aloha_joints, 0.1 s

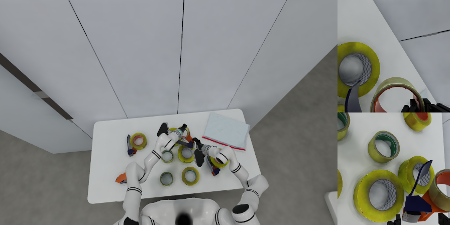R joints 30 96 -104 -103 42 77 298, 417 -134 165, 46 30 -84, 85 13 51, 61. L joints -73 -115 106 51 -37 -54 -100, 532 -78 189, 51 -38 -77, 60 -48 64, 9. Camera 59 47 1397, 45 -2 -90, -8 -100 -2
[-1.270, -2.012, 1.844, 0.883, -0.641, -0.948, -1.747, 0.15, 0.522, 1.681, -1.820, -1.800, 0.736, 1.346, 5.209, 0.99]

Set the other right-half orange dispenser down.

[-1.270, -2.013, 1.844, 0.884, -0.641, -0.948, -1.747, 0.00, 0.541, 1.730, -1.852, -1.701, 0.698, 1.278, 5.184, 1.00]
